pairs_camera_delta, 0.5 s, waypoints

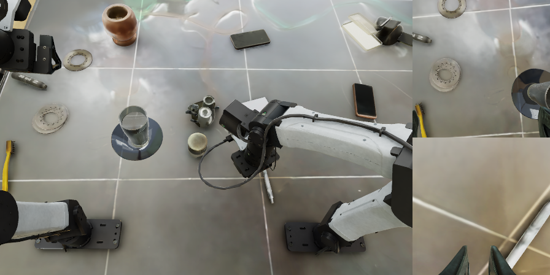R 117 87 711, -2 48 88, 87 -42 25, 18. L -346 -150 518, -4 -4 100, 100 5 5, 98. Camera 720, 4 -46 -89

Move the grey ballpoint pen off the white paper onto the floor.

R: position x=+55 y=+18 z=+23 rotation rx=+0.1 ry=+9.3 rz=+18.3 grip=+21 | L: position x=+0 y=+0 z=+0
